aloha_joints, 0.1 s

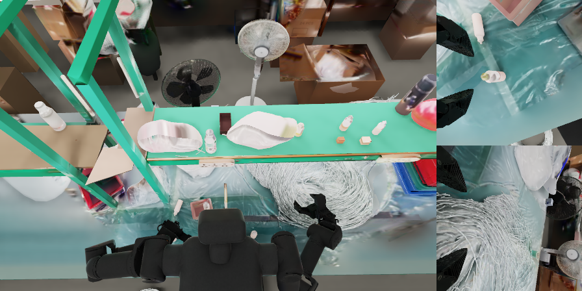R joints 14 -9 -41 -109 14 26 66, 379 -460 230, 76 27 -59, 35 -94 2, 95. L joints 2 69 -60 -141 -73 45 -81, 200 283 171, 13 21 -97, -87 50 -1, 61. Camera -106 -13 1591, 53 2 -85, -1 -100 -2
[0.030, 1.205, -1.049, -2.453, -1.271, 0.777, -1.422, 0.64, 0.251, -0.150, -0.723, -1.896, 0.238, 0.460, 1.154, 1.00]

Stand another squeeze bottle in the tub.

[0.040, 1.197, -1.064, -2.424, -1.290, 0.774, -1.413, 0.65, 0.251, -0.150, -0.723, -1.896, 0.238, 0.460, 1.154, 1.00]
